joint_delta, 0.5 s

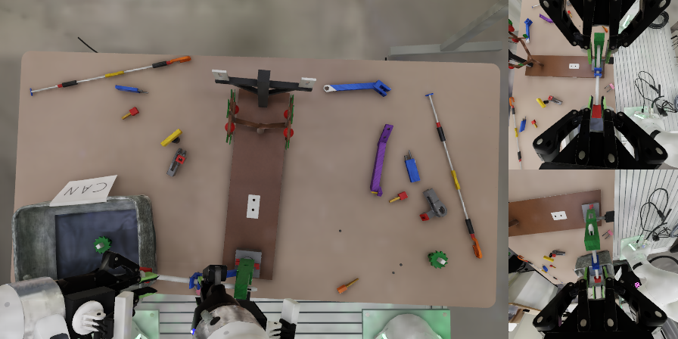R joints 40 -14 19 -123 15 126 151, 259 93 257, 4 32 -95, -99 12 0, 33. L joints -25 -49 6 -151 -26 109 84, 270 195 251, -7 -50 -86, -99 11 1, 21. Camera 455 -8 852, 2 2 -100, -1 -100 -2

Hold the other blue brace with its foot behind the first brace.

R501500497505502494492496 L499500500499501502498501
